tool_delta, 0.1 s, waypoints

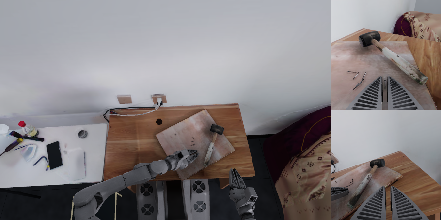R 365 1213 259, -3 37 93, 95 29 -8, 11. L 174 1270 379, 73 54 42, 49 0 -87, 11. Camera 1302, -1 88 47, 100 1 0

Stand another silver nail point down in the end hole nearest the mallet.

R500500499500500500501 L497501501499500500502
